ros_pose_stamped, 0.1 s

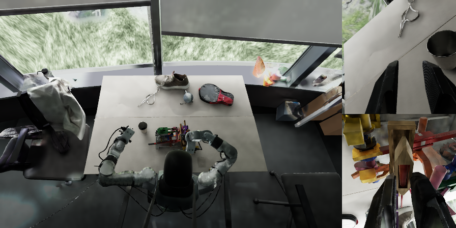R 273 -40 149, 22 32 -92, -15 94 29, 15. L 304 296 155, 89 -15 -43, -36 -80 -48, 25. Camera -92 37 1154, 46 1 -89, 7 -100 2
right_pose: {position: {x: 0.2728, y: -0.0403, z: 0.1489}, orientation: {x: -0.056, y: 0.979, z: 0.156, w: 0.122}}
right_gripper: {position: 0.0155}
left_pose: {position: {x: 0.3039, y: 0.2955, z: 0.1549}, orientation: {x: -0.791, y: 0.300, z: -0.522, w: 0.106}}
left_gripper: {position: 0.0253}

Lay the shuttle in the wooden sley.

right_pose: {position: {x: 0.2721, y: -0.0401, z: 0.1430}, orientation: {x: -0.058, y: 0.978, z: 0.156, w: 0.125}}
right_gripper: {position: 0.0000}
left_pose: {position: {x: 0.3039, y: 0.2956, z: 0.1548}, orientation: {x: -0.791, y: 0.300, z: -0.522, w: 0.106}}
left_gripper: {position: 0.0260}
